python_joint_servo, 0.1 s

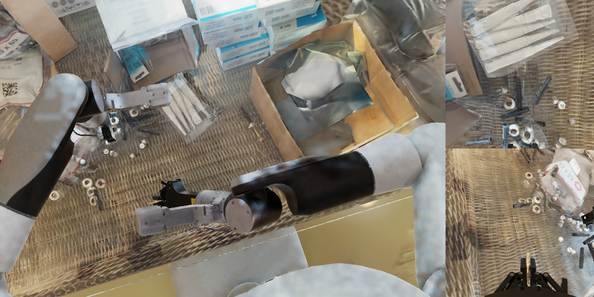R joints 60 27 -86 -121 58 51 -19, 300 141 102, 33 67 -67, 94 -18 28, 4. L joints -73 40 80 -81 11 40 -77, 508 218 59, 16 0 -99, -99 0 -16, 27. Camera 183 36 932, 22 -6 -97, -26 -96 0
right.servo_j([1.044, 0.479, -1.506, -2.116, 1.004, 0.894, -0.339])
right.gripper.move(0.004)
left.servo_j([-1.281, 0.692, 1.394, -1.408, 0.195, 0.704, -1.346])
left.gripper.move(0.027)

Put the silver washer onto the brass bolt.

right.gripper.move(0.000)
left.servo_j([-1.271, 0.692, 1.397, -1.409, 0.191, 0.705, -1.329])
left.gripper.move(0.028)
